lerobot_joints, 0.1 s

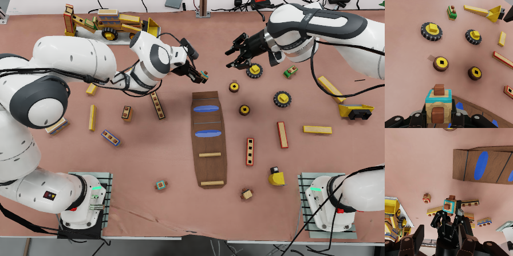R joints 11 11 20 -120 61 140 71, 505 -95 259, 1 72 -69, -100 -4 -5, 54. L joints -18 29 -25 -112 -59 155 71, 484 9 145, -2 -68 -73, -84 -38 38, 32. Camera -49 27 1057, 31 3 -95, 0 -100 -3
{"right_j1.pos": 11.4, "right_j2.pos": 10.7, "right_j3.pos": 20.2, "right_j4.pos": -120.2, "right_j5.pos": 61.4, "right_j6.pos": 140.4, "right_j7.pos": 70.6, "right_grip.pos": 61, "left_j1.pos": -18.2, "left_j2.pos": 29.3, "left_j3.pos": -24.6, "left_j4.pos": -112.0, "left_j5.pos": -59.1, "left_j6.pos": 154.6, "left_j7.pos": 71.3, "left_grip.pos": 36}

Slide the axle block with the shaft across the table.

{"right_j1.pos": 13.4, "right_j2.pos": 15.9, "right_j3.pos": 21.0, "right_j4.pos": -115.3, "right_j5.pos": 61.9, "right_j6.pos": 142.8, "right_j7.pos": 75.2, "right_grip.pos": 60, "left_j1.pos": -18.2, "left_j2.pos": 29.3, "left_j3.pos": -24.6, "left_j4.pos": -112.0, "left_j5.pos": -59.1, "left_j6.pos": 154.6, "left_j7.pos": 71.3, "left_grip.pos": 0}
